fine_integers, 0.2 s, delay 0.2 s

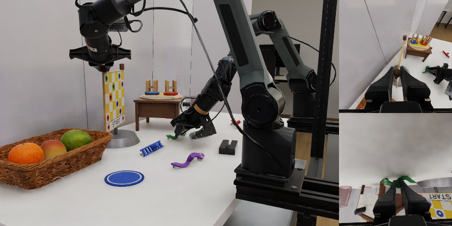R 357 -53 26, 67 -19 -72, 27 96 -1, 12. L 498 162 252, 49 -72 -50, -83 -56 0, 16. Camera -123 877 282, 48 -86 -18, -87 -49 0
35692,-5332,2604,3225,23525,-1395,1196,49758,16233,25244,20951,-11192,12180,1568

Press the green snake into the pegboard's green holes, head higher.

35509,-5373,6101,3239,23655,-1375,0,49735,16225,25244,20950,-11199,12181,0
